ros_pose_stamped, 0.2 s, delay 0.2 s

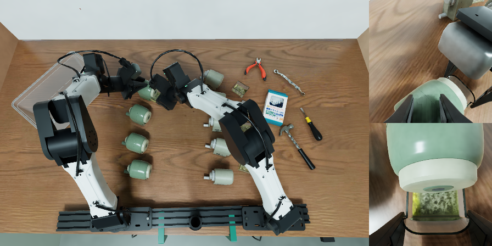R 457 134 26, 28 56 -78, 89 -46 -1, 54. L 488 199 90, 36 -78 -51, -90 -43 2, 24. Camera 57 31 795, 35 1 -94, 0 -100 -1
right_pose: {position: {x: 0.4566, y: 0.1337, z: 0.0260}, orientation: {x: -0.806, y: -0.491, z: -0.280, w: 0.177}}
right_gripper: {position: 0.0541}
left_pose: {position: {x: 0.4882, y: 0.1991, z: 0.0901}, orientation: {x: 0.739, y: -0.458, z: 0.413, w: 0.271}}
left_gripper: {position: 0.0242}

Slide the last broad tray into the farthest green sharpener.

right_pose: {position: {x: 0.4602, y: 0.1375, z: 0.0258}, orientation: {x: -0.785, y: -0.519, z: -0.277, w: 0.195}}
right_gripper: {position: 0.0430}
left_pose: {position: {x: 0.4819, y: 0.2058, z: 0.0616}, orientation: {x: 0.765, y: -0.451, z: 0.379, w: 0.260}}
left_gripper: {position: 0.0246}
